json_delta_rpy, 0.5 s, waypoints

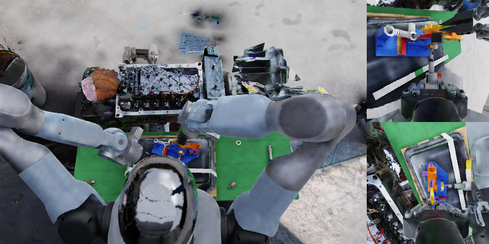R 329 -9 682, 7 25 -96, -97 26 0, 8. L 203 2 632, -17 -69 -71, -17 -69 71, 30. Camera -28 -38 1726, 38 1 -92, 6 -100 1

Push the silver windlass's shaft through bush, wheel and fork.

{"right": {"position": {"x": -2.4, "y": -5.3, "z": -8.4}, "rotation": {"roll": 0.1, "pitch": 0.2, "yaw": -0.1}, "grip": 0.00}, "left": {"position": {"x": 0.1, "y": -0.1, "z": 0.1}, "rotation": {"roll": 0.1, "pitch": 0.0, "yaw": -0.1}, "grip": 0.00}}
